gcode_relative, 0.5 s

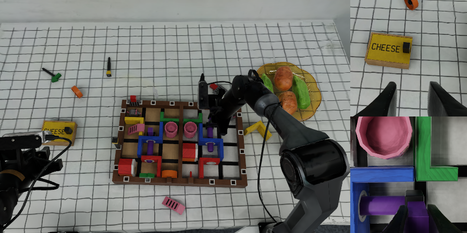R 345 -146 77, 3 26 -96, 100 -7 1, 15. L 206 301 235, 68 3 -74, 4 -100 0, 24. Camera 0 -2 866, 42 -3 -91, -4 -100 2

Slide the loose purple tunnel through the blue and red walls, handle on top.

T1 G91 G1 X-13.0 Y1.1 Z0.3 A0.0 B0.0 C0.0 S0.0
T2 G91 G1 X0.0 Y0.0 Z0.0 A0.0 B0.0 C0.0 S23.8
